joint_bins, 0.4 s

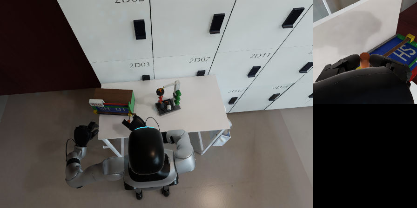R joints -49 -11 95 20 -34 36 -51, 285 120 69, 49 51 -70, 12 76 64, 15, tips -14 74 125, -14 98 123, -50 44 58. L joints 10 68 -20 26 32 -40 70, 246 287 127, 63 -46 -62, 54 -31 78, 16, tips 8 71 122, 9 94 127, 46 41 54. Camera -126 -34 1085, 46 -1 -89, -7 -100 -2

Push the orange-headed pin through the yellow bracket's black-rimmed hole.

128 131 127 138 130 122 124 0 128 128 128 128 128 128 128 128 128 128 128 128 128 128 128 128 59 128 128 128 128 128 128 128 128 128
